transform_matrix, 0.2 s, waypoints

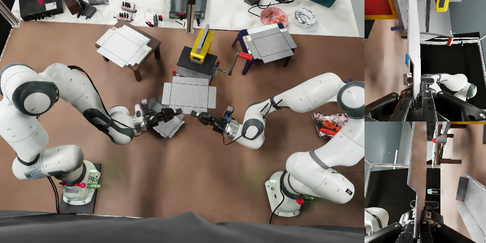R 299 -37 204, 37 93 3, 3 2 -100, 3. L 305 36 208, 36 -93 2, 0 2 100, 12. Camera -145 14 1286, 35 0 -94, 5 -100 2
right matrix: 0.930 0.033 0.367 0.299 -0.368 0.017 0.930 -0.037 0.024 -0.999 0.028 0.204; gripper: 0.003
left matrix: 0.935 0.005 0.356 0.305 0.355 0.019 -0.935 0.036 -0.011 1.000 0.016 0.208; gripper: 0.012

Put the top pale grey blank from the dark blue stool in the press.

right matrix: 0.930 0.035 0.366 0.299 -0.367 0.009 0.930 -0.036 0.030 -0.999 0.021 0.203; gripper: 0.000
left matrix: 0.939 0.000 0.343 0.301 0.343 0.002 -0.939 0.035 -0.001 1.000 0.002 0.204; gripper: 0.000
